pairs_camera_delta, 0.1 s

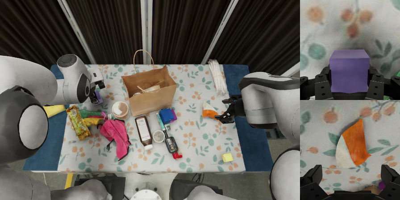R 338 45 828, -41 9 91, -53 78 -33, 85. L -292 -15 918, 1 39 92, 42 84 -36, 45. Camera 878, -1 -39 -92

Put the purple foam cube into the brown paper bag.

R: position x=+0 y=+1 z=-1 rotation rx=+0.1 ry=+0.0 rz=-0.1 | L: position x=+0 y=-2 z=-6 grip=-9
